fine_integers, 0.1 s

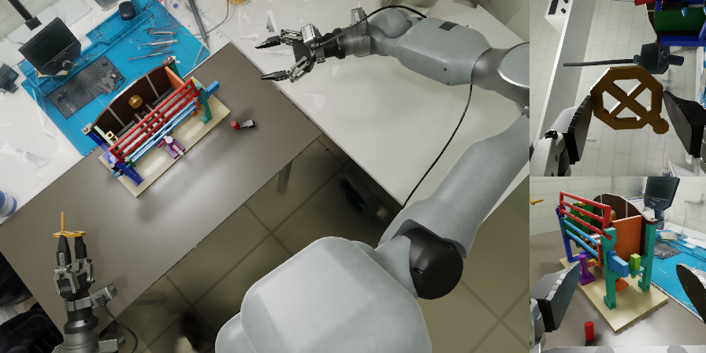R 529 -236 212, 40 90 -17, 91 -41 0, 80. L 408 314 203, 88 -41 25, 20 -17 -97, 57. Camera 98 34 1074, 22 -14 -96, -55 -84 0
52875,-23630,21235,-16581,-10750,-13975,7993,40806,31450,20279,-8738,12806,-17216,5717

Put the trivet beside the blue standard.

52897,-23658,21247,-16581,-10744,-13975,7990,41546,30265,22455,-5602,14637,-16193,1680
